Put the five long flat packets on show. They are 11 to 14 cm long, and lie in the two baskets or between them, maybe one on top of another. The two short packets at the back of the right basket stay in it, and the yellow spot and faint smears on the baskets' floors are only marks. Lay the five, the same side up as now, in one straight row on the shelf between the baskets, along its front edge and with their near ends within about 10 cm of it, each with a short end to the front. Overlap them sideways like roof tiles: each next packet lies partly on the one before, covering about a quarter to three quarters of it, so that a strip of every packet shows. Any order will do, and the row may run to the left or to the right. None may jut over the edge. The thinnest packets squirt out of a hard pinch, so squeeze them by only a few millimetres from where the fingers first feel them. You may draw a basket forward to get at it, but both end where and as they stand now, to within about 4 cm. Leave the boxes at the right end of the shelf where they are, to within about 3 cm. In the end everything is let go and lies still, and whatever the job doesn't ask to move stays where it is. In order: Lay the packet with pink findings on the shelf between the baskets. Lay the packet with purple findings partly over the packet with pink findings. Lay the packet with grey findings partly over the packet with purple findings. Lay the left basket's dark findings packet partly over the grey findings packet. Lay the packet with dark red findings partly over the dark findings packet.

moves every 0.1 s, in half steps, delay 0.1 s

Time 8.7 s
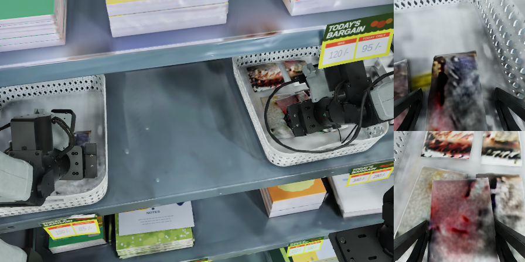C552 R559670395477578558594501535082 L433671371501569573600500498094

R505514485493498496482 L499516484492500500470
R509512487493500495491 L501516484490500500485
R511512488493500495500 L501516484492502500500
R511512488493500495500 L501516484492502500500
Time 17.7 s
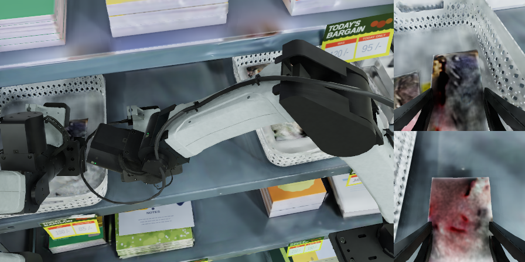C552 R475668366486578561598503519069 L434662371502561579600500498066

R516528501500504490500
R516528501500504490500
R518528502500504488500
R516524499500502490500
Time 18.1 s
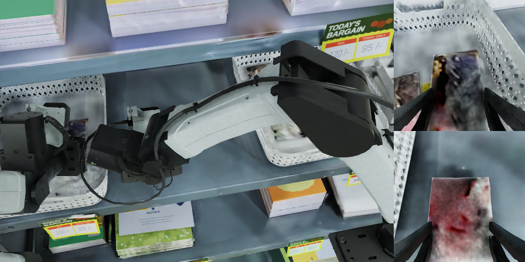C552 R475670366486578561598502519069 L434662371502561579600500498066

R514512501500502492500
R510500502501502494500
R508500502
R506500501
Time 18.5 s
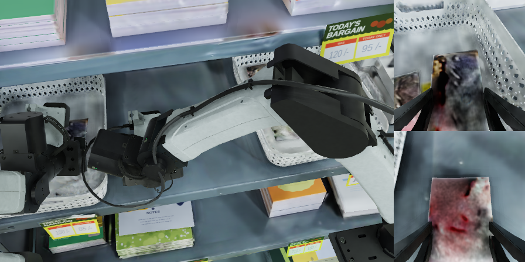C552 R475672366488579561598501518069 L434662371502561579600500498066

R504500503
hold
hold
hold
